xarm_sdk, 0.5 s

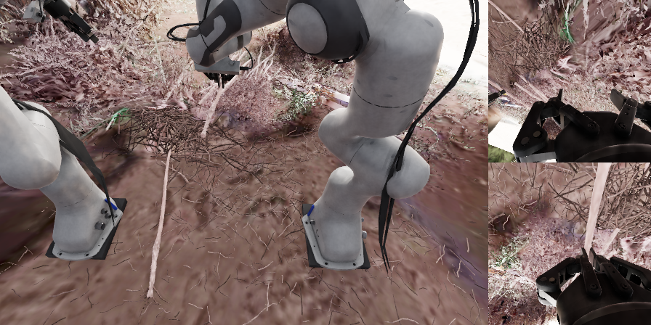R 438 -9 239, 25 1 -97, 7 100 2, 11. L 540 474 347, 14 -39 -91, 62 75 -23, 88. Camera -406 -126 773, 65 3 -76, 3 -100 0
right.set_servo_cartesian([437.7, -9.2, 239.1, 178.7, 14.3, 175.7])
right.set_gripper_position(105)
left.set_servo_cartesian([539.5, 474.4, 346.8, -165.8, 20.3, 145.3])
left.set_gripper_position(850)

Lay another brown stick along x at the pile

right.set_servo_cartesian([527.3, -18.2, 237.3, 176.5, 12.2, 172.8])
right.set_gripper_position(0)
left.set_servo_cartesian([539.7, 474.3, 346.8, -165.9, 20.2, 145.3])
